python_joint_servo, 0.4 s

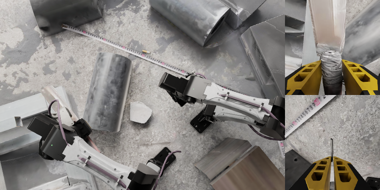R joints 22 65 43 -59 3 116, 184 -107 81, 17 1 -99, -98 6 -16, 3. L joints 17 100 98 -82 2 23, 323 274 182, 10 0 -100, -9 -100 -1, 38. Camera 182 81 981, 10 -9 -99, -69 -72 0
right.servo_j([0.388, 1.131, 0.751, -1.038, 0.057, 2.018])
right.gripper.move(0.003)
left.servo_j([0.305, 1.752, 1.702, -1.432, 0.031, 0.404])
left.gripper.move(0.038)

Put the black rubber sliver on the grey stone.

right.servo_j([0.579, 1.258, 0.880, -1.044, 0.060, 1.978])
right.gripper.move(0.000)
left.servo_j([0.482, 1.845, 1.842, -1.439, 0.099, 0.852])
left.gripper.move(0.000)
